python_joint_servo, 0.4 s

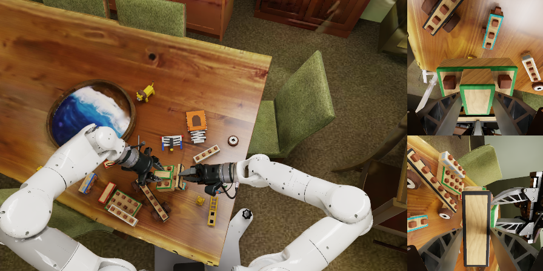R joints 17 -34 -47 -110 -16 -31 -15, 363 37 217, 6 94 -34, 16 33 93, 31. L joints -47 -49 68 -96 103 3 61, 372 114 223, -17 -56 -81, 98 -12 -13, 31. Camera 55 -39 1285, 41 -1 -91, -4 -100 -1
right.servo_j([0.290, -0.592, -0.813, -1.926, -0.282, -0.536, -0.264])
right.gripper.move(0.031)
left.servo_j([-0.822, -0.853, 1.188, -1.669, 1.806, 0.055, 1.062])
left.gripper.move(0.031)

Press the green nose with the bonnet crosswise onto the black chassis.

right.servo_j([0.279, -0.605, -0.814, -1.924, -0.281, -0.524, -0.268])
right.gripper.move(0.018)
left.gripper.move(0.018)
